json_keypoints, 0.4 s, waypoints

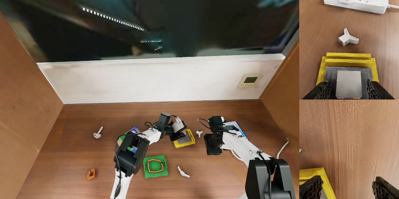R 319 -241 87, 17 1 -99, -99 0 -17, 53. L 423 -112 81, 18 -84 -51, -98 -22 1, 36. Camera -49 68 882, 69 2 -72, 0 -100 -3
{"right": {"points": [299.0, -242.2, 205.4, 355.3, -241.5, 93.4, 283.7, -241.3, 80.9]}, "left": {"points": [401.3, -11.7, 142.6, 395.8, -118.5, 81.2, 450.6, -106.4, 80.9]}}

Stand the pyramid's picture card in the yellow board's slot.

{"right": {"points": [306.5, -214.9, 211.0, 352.8, -188.3, 102.2, 320.5, -194.3, 92.3]}, "left": {"points": [395.3, -4.7, 178.4, 391.3, -112.0, 118.0, 445.8, -100.4, 119.4]}}
